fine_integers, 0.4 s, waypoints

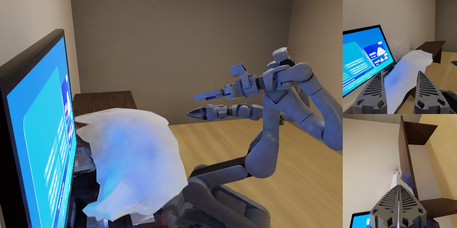R 224 -152 152, 98 14 -15, -15 0 -99, 0. L 21 320 413, 93 -3 -36, -13 -95 -28, 119. Base. Camera -285 1529 792, 33 -88 -34, -94 -35 0
22393,-15245,15187,-13710,12171,-10272,0,2110,32009,41324,-24302,4112,-16817,11862,0,0,0

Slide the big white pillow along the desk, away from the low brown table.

22393,-15242,15186,-13719,12167,-10255,0,-500,41025,41111,-25775,1119,-15786,11861,0,0,0
